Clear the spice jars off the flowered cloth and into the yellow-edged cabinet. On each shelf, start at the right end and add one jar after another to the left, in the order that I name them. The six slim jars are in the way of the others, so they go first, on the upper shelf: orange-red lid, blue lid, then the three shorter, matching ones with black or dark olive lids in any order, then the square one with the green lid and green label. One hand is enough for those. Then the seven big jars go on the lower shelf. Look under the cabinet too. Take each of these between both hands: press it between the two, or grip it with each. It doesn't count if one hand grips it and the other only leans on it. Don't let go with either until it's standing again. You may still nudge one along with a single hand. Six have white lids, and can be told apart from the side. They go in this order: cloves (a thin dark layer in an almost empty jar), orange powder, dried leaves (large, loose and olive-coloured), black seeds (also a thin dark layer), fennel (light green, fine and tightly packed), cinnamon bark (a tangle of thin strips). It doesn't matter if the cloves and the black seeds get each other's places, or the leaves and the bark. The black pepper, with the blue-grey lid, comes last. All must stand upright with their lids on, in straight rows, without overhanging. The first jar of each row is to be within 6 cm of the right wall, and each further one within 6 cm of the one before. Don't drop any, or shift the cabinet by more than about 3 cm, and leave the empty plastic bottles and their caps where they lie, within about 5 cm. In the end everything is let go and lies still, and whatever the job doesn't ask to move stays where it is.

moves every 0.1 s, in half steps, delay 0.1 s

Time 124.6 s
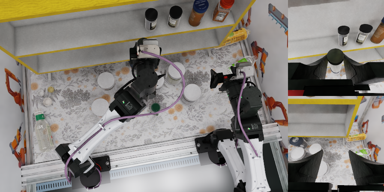C578 R578712325483521596598500518076 L501680336494505600600505506044

L444428489511496488490
L449428485511498488490
L454426481512498490490
L456430481512498490490
L458432480512498490490
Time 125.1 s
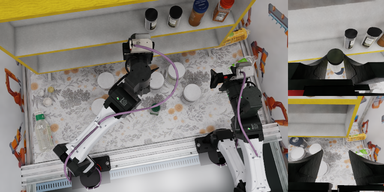C578 R578712325483521596598500518076 L495678339492505599600505508044

L457430479512498490490
L457430479512496490490
L463430476512498490490
L468434474512498490490
L471438474512500490490
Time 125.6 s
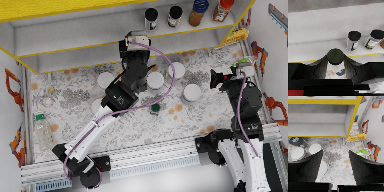C578 R578712325483521596598500518076 L493677340490505599599505510044

L473440473512500490490
L473440473512500490490
L473440473512498490490
L474446478511498491490
L482460484509498492490
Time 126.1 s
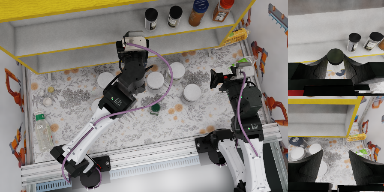C578 R578712325483521596598500518076 L491673338491503600600503509044

L492482494
L500500503
L504508507
L504508507
L505508506
L505510506
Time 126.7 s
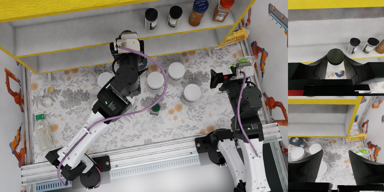C578 R578712325483521596598500518076 L489668336491500600600499509044

L505510506
L505512506
L505514506
L505514506
L505514506
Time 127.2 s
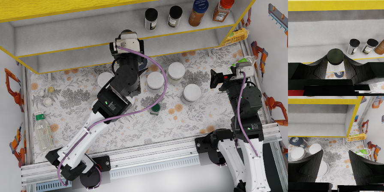C578 R578712325483521596598500518076 L489667336490499600600498510044

L505514506
L504512505
L501506502
L500504500
hold
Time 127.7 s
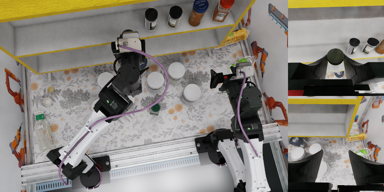C578 R578712325483521596598500518076 L489668337491500600600499509044

hold
L497502521
L493502545
L491500567
L493488573
L497480569502508499490
L501478564502510499490
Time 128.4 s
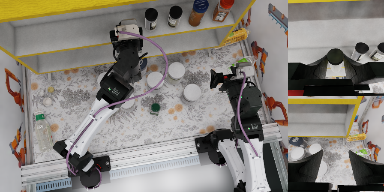C578 R578712325483521596598500518076 L486671348485501599599501515044

L506482542502512499490
L510506525500512500490
L513520513500510500490
L513526513500510500490
L511514507502508499490
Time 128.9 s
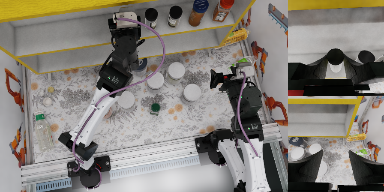C578 R578712325483521596598500518076 L485673357487501599599502513044

L506498501506508495490
L505490496509506492490
L505492493508506494490
L502494490506506495490
L501500489502506496490
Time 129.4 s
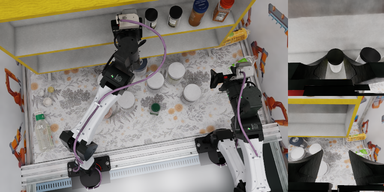C578 R578712325483521596598500518076 L486678359487501599599501513044

L501506489500506497490
L501510489499506498490
L501510489497506500490
L502510490496506501490
L504510492494506502490
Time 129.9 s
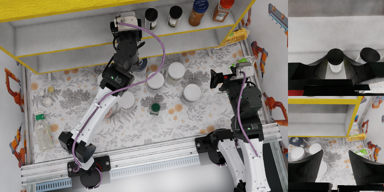C578 R578712325483521596598500518076 L486678358487497599599499513044

L504512492494506502490
L504510492494506502490
L504512492494506502490
L504512492494506502490
L504510492494504502490
L502510493494502502490
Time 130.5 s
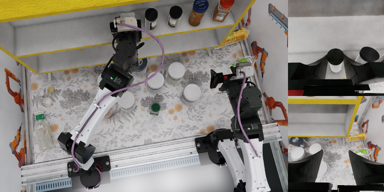C578 R578712325483521596598500518076 L486678358489497599599499511044

L502512496494502502490
L502510496494502502490
L500510497
L500510500
L500510500
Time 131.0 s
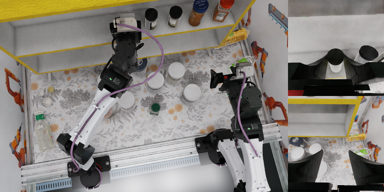C578 R578712325483521596598500518076 L486678357490499600600499510044

L500508503
L500508503
L501506502
L501506502
L501506502
L500506503
L501506502
L501502502498498501524
L500500503498498501524
L502496477498498501522
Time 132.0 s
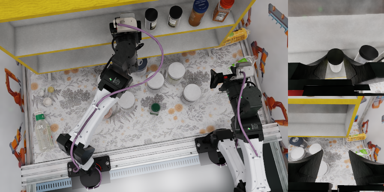C578 R578712325483521596598500518076 L486680357491501600600501509055

L506470457509498495500
L508458431514498491500
L506436407518498488500
L495410424524496483500
L494412427526492478500
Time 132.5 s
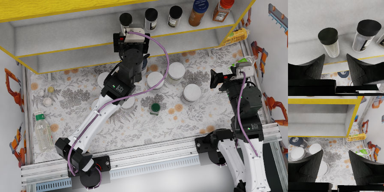C578 R578712325483521596598500518076 L489689348493512599599509506066

L500436428521490478500
L514462419516492479500
L522476423513492479509
L517484426514490476509
L517490432512490474506
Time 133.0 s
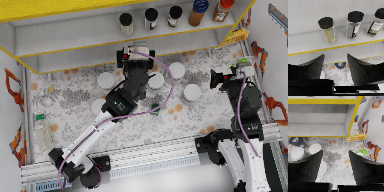C578 R578712325483521596598500518076 L494690333494512599600508506072

L509478451514490476500
L512478454515490475500
L513486453514490473500
L521498444511492473500
L517484458514492473500
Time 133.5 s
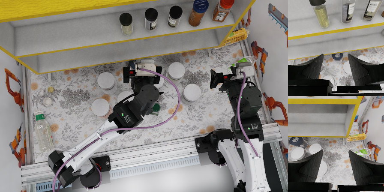C578 R578712325483521596598500518076 L500700323493517598600507506075

L514486457514492473500
L513492456514492473500
L521500447513494471500
L517486460513494471500
L518488462514492470500
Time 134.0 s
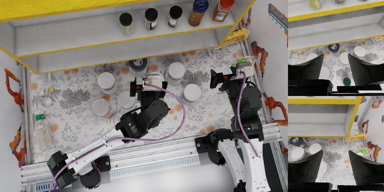C578 R578712325483521596598500518076 L505710313495520598600507504075

L515494459513492471500
L521510449511494473500
L517496460511494473500
L515496462511494473500
L514500460512494474500
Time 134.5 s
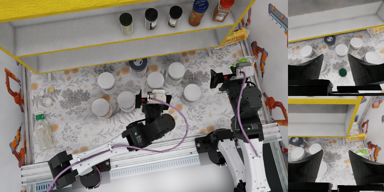C578 R578712325483521596598500518076 L510720304497522597600505502075

L518516449511496475500
L515504462511496475500
L515502465512494474500
L513510466511494475500
L517526458511496478500
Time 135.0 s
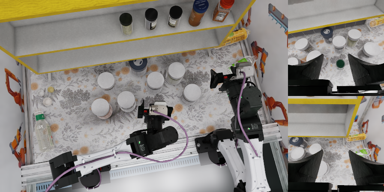C578 R578712325483521596598500518076 L512730294500524597600505499075

L517514468511496478500
L517520473509496480500
L517528476509496480500
L518538475509496482500
L519536476509496482500
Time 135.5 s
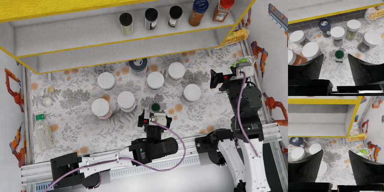C578 R578712325483521596598500518076 L513740286503525597600505496075

L521512488510494481500
L521502493511494478500
L519498495512494480500
L518504493510494481500
L516504494510494484500
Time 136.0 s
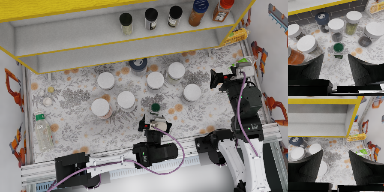C578 R578712325483521596598500518076 L513748283504526597600506494075

L516498497509494482500
L516496497510494484500
L516496497510494484500
L515500496511494485500
L514498499511494485500
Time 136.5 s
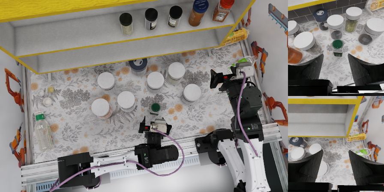C578 R578712325483521596598500518076 L514751281504526596600506494075

L516490500510494484500
L517484502510494481500
L515480503510494481500
L515480503510494484500
L515480503510494484500
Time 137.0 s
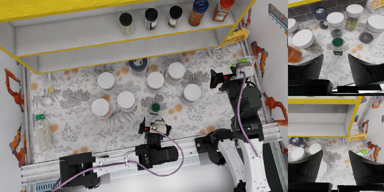C578 R578712325483521596598500518076 L514753281504526596600506494075

L515480503511496485500
L515480503510496484500
L514484504507496486500
L508490504504498492500
L507494502
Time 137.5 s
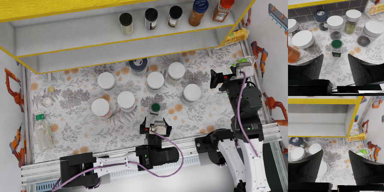C578 R578712325483521596598500518076 L515751281503522597600501496075

L506494501
L503496500
hold
hold
L502516509503500500500
L503534516
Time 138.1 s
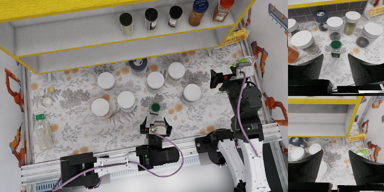C578 R578712325483521596598500518076 L515751281503521598600499497075

L501548523506500501500
L500550528507500502500
L501538536509500498500
L505528540511500494500
L507522541511500491500
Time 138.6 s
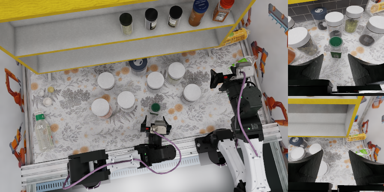C578 R578712325483521596598500518076 L515760284503518598600503496075

L510520541511502491500
L510508531508504491500
L510504528508506491500
L512502527506506492500
L510510528506506495500
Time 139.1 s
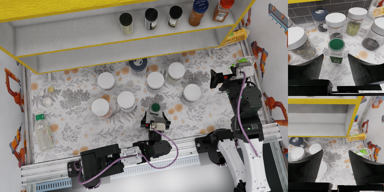C578 R578712325483521596598500518076 L515764290501511599600501499075

L508512522505508496500
L509508521505508496500
L509506521505508496500
L508508522505508496500
L509510524504508499500
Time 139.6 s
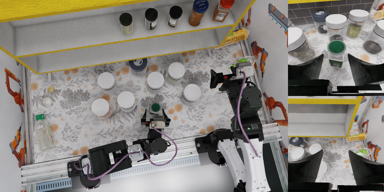C578 R578712325483521596598500518076 L515765293499507600600501501075

L509506521504510499500
L511504517503510497500
L512500511502510496500
L512500508500510497500
L511502507502510499500
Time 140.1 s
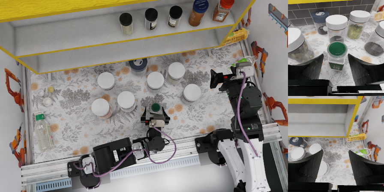C578 R578712325483521596598500518076 L515766295499505600600500501075

L509504508500510500494
L508504506500508500494
L505504503498506501495
L503504500
L500504500
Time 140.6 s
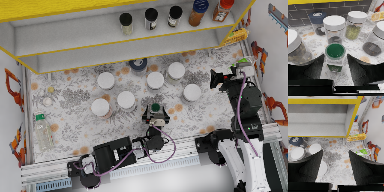C578 R578712325483521596598500518076 L516766296503505600600499497069

hold
L497502500500498500492
L497502500500498500492
L497502500500498500495
hold
